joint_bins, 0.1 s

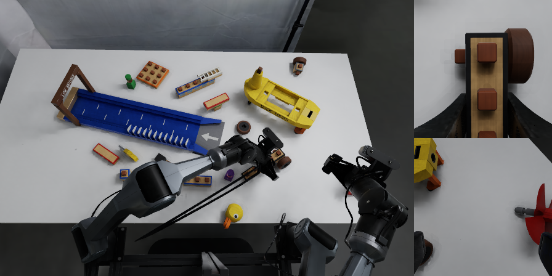R joints -22 42 -32 10 49 -10, 174 -403 186, 56 -24 -79, -53 -84 -11, 100. L joints -65 134 -105 -19 34 10, 244 -227 36, 10 -55 -83, -86 -47 21, 31. Camera -6 2 851, 38 -2 -92, -1 -100 2

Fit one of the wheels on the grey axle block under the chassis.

128 128 128 128 128 128 255 128 126 127 127 131 129 0
